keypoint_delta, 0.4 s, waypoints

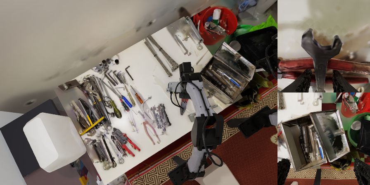R 535 726 289, -24 90 36, 85 1 53, 94. L 263 1013 195, 20 98 -5, 14 2 99, 32. Camera 1032, 0 98 19, 100 0 0

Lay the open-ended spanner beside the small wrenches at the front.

R500500500496500497504500502 L501500498494499472503500535
